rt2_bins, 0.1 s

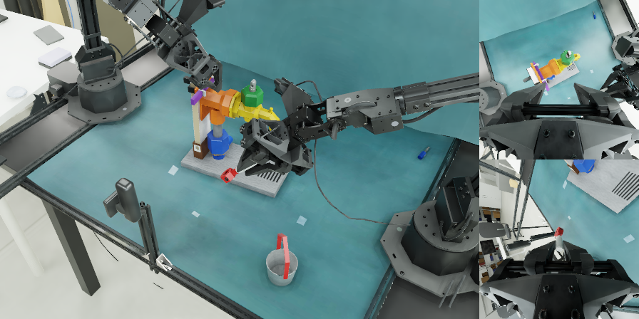R -154 -109 194, -23 67 -71, 54 -52 -66, 15. L -77 38 298, 52 -21 -83, -35 -94 1, 68. Camera -682 -439 796, 61 40 -69, 55 -84 0

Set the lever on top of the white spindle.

0 134 129 133 137 130 126 255 128 128 128 128 128 128 1
